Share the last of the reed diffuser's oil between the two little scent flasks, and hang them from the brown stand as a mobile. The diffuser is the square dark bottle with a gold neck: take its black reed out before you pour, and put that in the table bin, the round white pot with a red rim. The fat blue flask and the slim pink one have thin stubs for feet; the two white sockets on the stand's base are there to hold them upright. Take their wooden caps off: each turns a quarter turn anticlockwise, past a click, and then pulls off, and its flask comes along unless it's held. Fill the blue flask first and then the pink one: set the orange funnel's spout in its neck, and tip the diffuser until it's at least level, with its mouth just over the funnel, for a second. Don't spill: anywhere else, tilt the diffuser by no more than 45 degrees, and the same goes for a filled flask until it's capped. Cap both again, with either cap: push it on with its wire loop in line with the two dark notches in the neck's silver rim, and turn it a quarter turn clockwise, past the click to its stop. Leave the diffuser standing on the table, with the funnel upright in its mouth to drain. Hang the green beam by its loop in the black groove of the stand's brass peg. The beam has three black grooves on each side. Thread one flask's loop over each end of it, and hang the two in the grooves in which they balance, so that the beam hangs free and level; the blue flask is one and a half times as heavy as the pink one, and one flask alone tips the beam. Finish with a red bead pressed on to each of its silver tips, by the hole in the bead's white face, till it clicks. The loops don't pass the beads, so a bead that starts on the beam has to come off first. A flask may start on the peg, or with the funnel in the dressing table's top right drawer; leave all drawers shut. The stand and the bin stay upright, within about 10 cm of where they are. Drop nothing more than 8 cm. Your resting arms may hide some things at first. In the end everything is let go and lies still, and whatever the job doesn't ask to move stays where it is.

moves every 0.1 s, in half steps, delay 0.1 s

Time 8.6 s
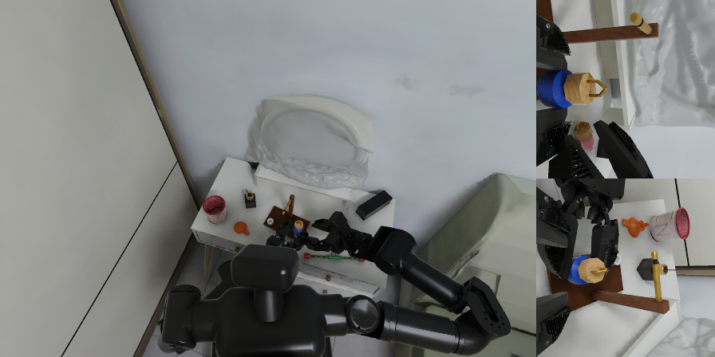C556 R534767375436558549561500579053e632714284 L529775383561519577578499438042e423784288

R496500502
hold
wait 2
L500506500500500502490
L500512500
L500512500
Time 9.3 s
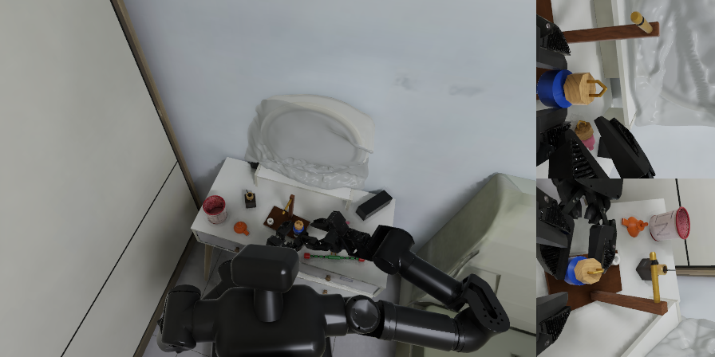C556 R533767375436559549561500579053e632714286 L529775383561520577578499438042e423784289

L500512500500500502490
L500514500
L500512500
L500512500
L500514498
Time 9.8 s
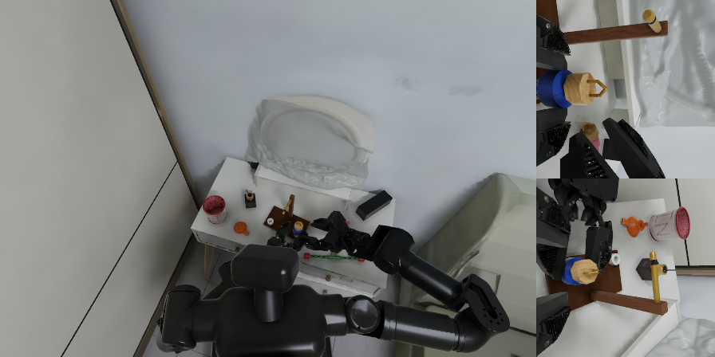C556 R533767375436559549561500579053e632714286 L529778384561520577578500438042e422784289

L500516498
L500520498
L500526498
L498526498
L500500500500500500490
